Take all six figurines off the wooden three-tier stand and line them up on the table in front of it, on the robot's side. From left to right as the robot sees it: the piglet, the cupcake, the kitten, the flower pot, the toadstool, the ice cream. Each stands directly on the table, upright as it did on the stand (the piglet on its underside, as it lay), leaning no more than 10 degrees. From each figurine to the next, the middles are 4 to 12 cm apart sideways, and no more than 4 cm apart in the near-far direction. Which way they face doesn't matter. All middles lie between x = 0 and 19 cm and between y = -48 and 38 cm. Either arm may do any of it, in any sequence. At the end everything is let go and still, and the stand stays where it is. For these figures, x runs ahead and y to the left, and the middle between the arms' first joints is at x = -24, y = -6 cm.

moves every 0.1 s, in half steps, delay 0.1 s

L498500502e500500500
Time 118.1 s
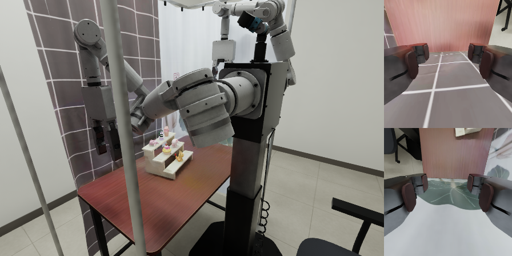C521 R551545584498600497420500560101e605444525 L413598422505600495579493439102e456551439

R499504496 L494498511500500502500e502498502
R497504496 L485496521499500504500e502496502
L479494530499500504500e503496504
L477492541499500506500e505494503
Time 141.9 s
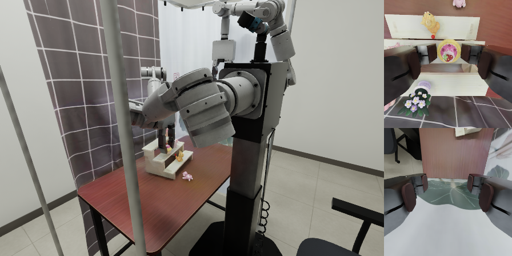C521 R551545584498600497420500560101e605444525 L464630502500600499460499409055e460564435

L546452451
L547452447
L547454447
L549454446
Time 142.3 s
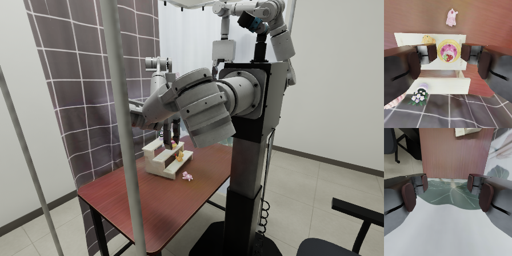C521 R551545584498600497420500560101e605444525 L473620491499600499460499408055e460565435

L541460456
L532468466
L518484485e494490499
L504496497e487490496
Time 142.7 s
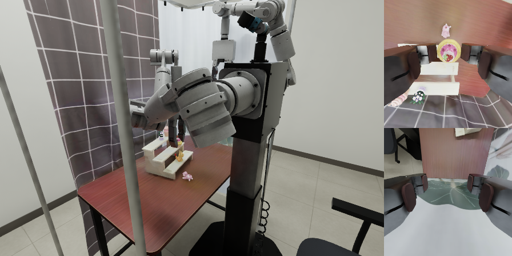C521 R551545584498600497420500560101e605444525 L482613483500600500459500409055e462565436

hold
hold
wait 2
L503504504500498500500e502500500
L506514509500492502500e502504500
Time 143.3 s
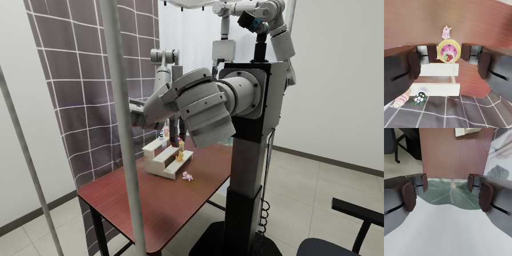C521 R551545584498600497420500560101e605444525 L482613483500600500460500408055e461565435

L511528514500484502500e504510497
L518542519500478500500e503514495
L522556522500474500500e503518493
L526564522500468502500e505520493
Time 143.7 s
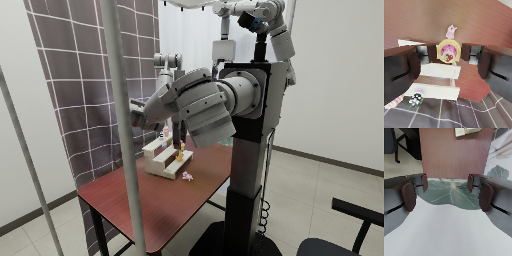C521 R551545584498600497420500560101e605444525 L484621488498600501476501403055e462567434

L532572521498464502500e507520493
L536578520498464500500e506520491
L538582518500462500500e504524489
L539582513500462500500e504524487
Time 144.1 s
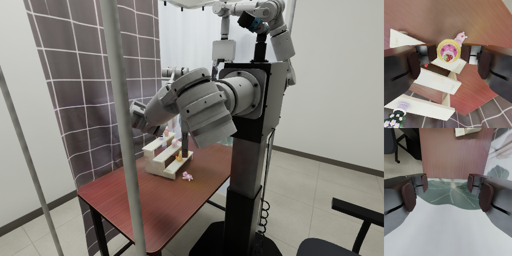C521 R551545584498600497420500560101e605444525 L491638493497600501506501400055e462571432

L538580507500464500500e504522489
L537574503500466498500e504520489
L533566500500470498500e504518491
L526556497498476498500e503514493
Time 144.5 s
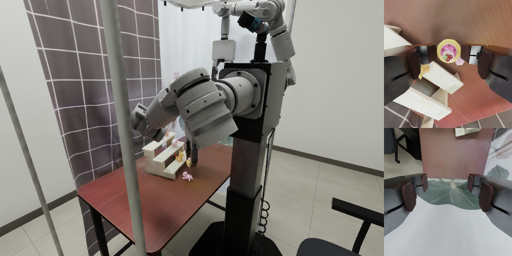C521 R551545584498600497420500560101e605444525 L500654495498600501532501405055e463575430

L520542496498482498500e503510495
L512524498500490500500e501506496
L504508499e500502498
hold
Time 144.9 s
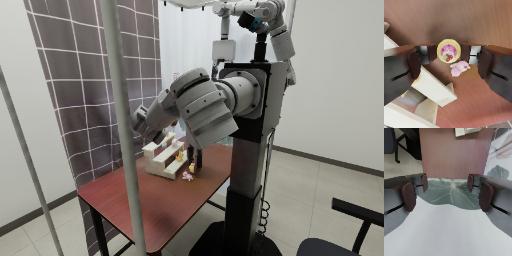C521 R551545584498600497420500560101e605444525 L502660495499600500541501409055e464577429

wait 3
L502504500
L502506500
L500506500
L500506500
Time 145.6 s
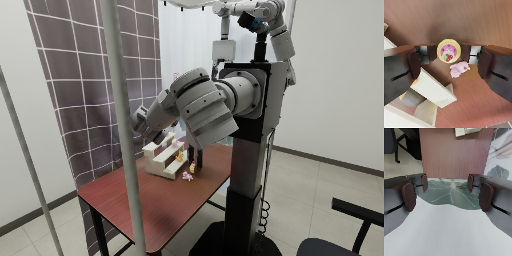C521 R551545584498600497420500560101e605444525 L503660495499600500540501409055e464577429

L500506500
L500504500
L500504500
L500506500
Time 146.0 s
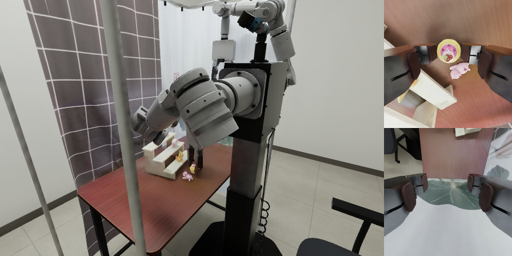C521 R551545584498600497420500560101e605444525 L503661495499600500541501409055e464578429

L500506500e492492499
L500504500e490490500
L496504501
L498504500
